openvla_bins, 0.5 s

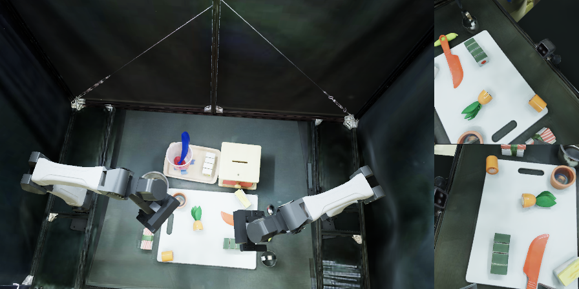R 109 296 1121, -57 34 74, -6 -92 38, 74. L -175 233 1096, 48 66 58, -63 72 -29, 67. Camera 1324, 2 -38 -93

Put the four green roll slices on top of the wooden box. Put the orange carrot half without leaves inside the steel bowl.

125 153 154 126 146 133 253 125 154 148 143 142 194 210
